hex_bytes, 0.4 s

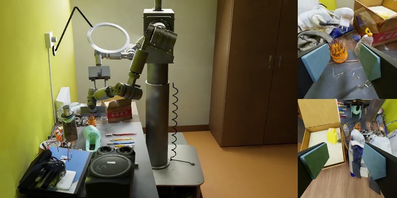R -341 681 2133, 12 72 -68, -98 -1 -18, 59. L -347 791 1871, -11 57 81, 99 1 12, 51. Base. Camera 883, 0 34 94, 100 0 0

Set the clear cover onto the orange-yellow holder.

80080080080080080043982CA658A46018169355F8800800800
